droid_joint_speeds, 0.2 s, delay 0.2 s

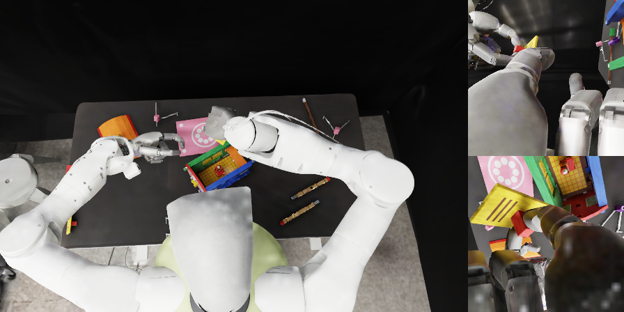R joints 110 -35 -5 106 -113 37 7, 446 -5 325, 32 -10 -94, -59 -80 -12, 10, tips -37 -84 195, -35 -100 194, -20 -74 103, 1 -77 96, 20 -84 87. L joints 75 -65 -1 91 -21 32 -1, 427 131 245, -34 -94 -8, 72 -21 -66, 29, tips -46 74 199, -43 111 199, -20 74 102, 0 76 96, 18 82 86. Camera 58 -20 1217, 33 -2 -94, -3 -100 1

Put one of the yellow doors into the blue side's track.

[-0.03, -0.05, 0.05, -0.05, 0.11, 0.00, 0.03, 1.00, 0.000, 0.000, 0.000, 0.000, 0.000, 0.000, 0.000, 0.000, 0.000, 0.000, 0.000, 0.000, 0.000, 0.000, 0.000, 0.01, -0.10, -0.01, 0.01, -0.16, 0.07, 0.04, 0.61, -0.003, -0.007, 0.003, -0.003, 0.009, 0.003, 0.000, 0.000, 0.000, 0.000, 0.000, 0.000, 0.000, 0.000, 0.000]
